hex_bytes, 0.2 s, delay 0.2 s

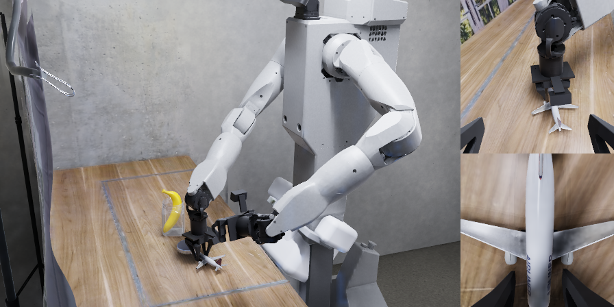R -101 951 1568, 6 100 -7, -75 0 -66, 40. L -11 735 1389, -55 34 76, 82 6 57, 88. Camera 968, 0 34 94, 100 0 0

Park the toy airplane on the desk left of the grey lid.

8138037687FB7FA80689B800800800800800800042
